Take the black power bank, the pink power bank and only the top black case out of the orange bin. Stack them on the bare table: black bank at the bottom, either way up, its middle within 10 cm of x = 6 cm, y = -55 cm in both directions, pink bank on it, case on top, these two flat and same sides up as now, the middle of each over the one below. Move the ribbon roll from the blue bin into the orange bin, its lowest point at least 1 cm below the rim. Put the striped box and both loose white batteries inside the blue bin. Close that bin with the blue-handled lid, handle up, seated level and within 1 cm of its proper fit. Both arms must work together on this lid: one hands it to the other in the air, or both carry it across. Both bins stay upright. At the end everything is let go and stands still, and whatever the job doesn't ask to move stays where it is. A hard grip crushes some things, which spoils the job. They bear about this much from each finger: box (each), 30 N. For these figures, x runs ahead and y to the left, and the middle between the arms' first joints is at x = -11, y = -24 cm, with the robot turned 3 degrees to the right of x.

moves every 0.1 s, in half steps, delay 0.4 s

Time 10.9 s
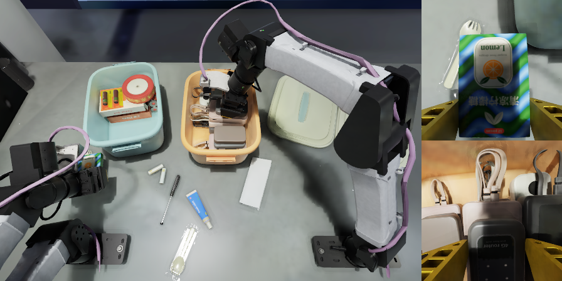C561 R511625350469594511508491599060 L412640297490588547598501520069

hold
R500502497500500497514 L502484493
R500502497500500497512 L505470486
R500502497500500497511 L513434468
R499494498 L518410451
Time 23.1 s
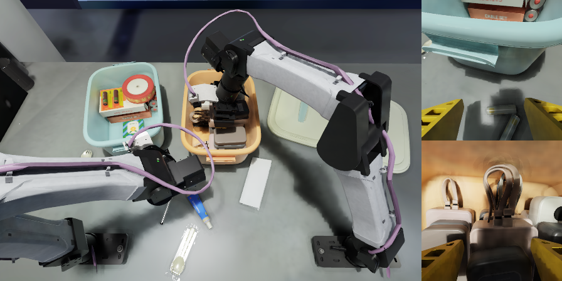C561 R505629345474596507490491599074 L455634308459564564587506549067

R440470477488506517500 L505502504
R448474477486506515500 L505500504
R456474478488506514500
R471474484493504510500
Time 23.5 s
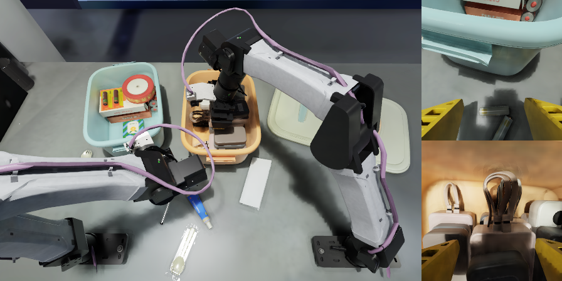C561 R502628344473596504491493599082 L456635309461564566586501550067

R484476489496504508500
R491492494499502506500
R490508497
R492518499
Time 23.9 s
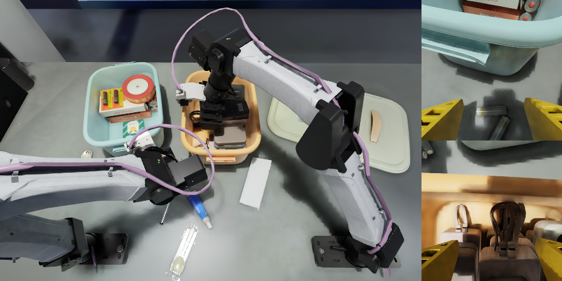C561 R495628342468595500492498600082 L457635309462564567587499550067

R487512502503502508500
R489488506506504508500
R494472505506504508500
R500464493505504506500
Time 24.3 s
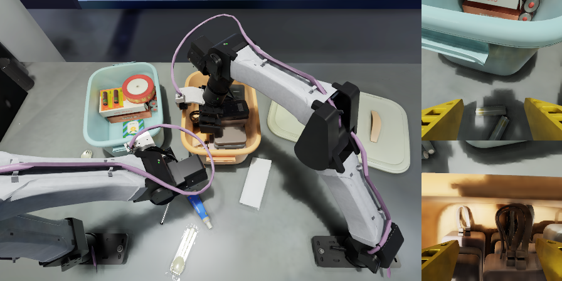C561 R495632341469595497493501600082 L457635309462564567587499550067

R504462479505504506500
R508460467504504505500
R508458461
R508460474
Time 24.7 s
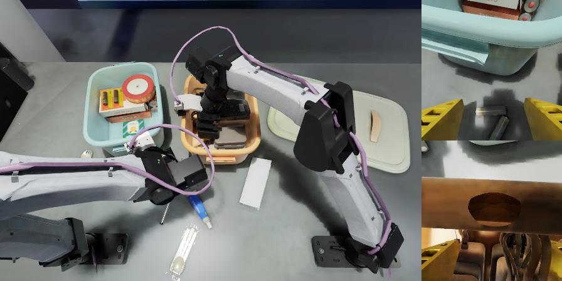C561 R492637340467594497492501600082 L457635309462564567587499550067

R509460486500506500500
R510442497500508500500
R511424502500508500500
R522404513503504498500
